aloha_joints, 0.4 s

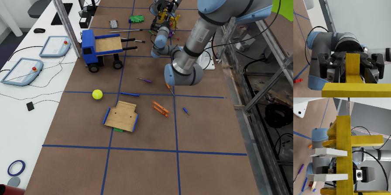R joints 31 -78 93 28 116 -85, 299 -141 283, -6 100 -8, -27 6 96, 41. L joints -19 -138 -68 -204 -113 -89, 261 -147 271, -20 -98 0, -27 5 96, 21. Camera 379 1118 998, 2 -57 -82, -100 -3 0
[-0.334, -2.412, -1.192, -3.567, -1.974, -1.546, 0.24, 0.537, -1.354, 1.624, 0.483, 2.031, -1.492, 0.47]

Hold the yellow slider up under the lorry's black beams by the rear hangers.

[-0.334, -2.412, -1.192, -3.567, -1.974, -1.546, 0.00, 0.609, -1.445, 1.648, 0.545, 2.082, -1.404, 0.47]
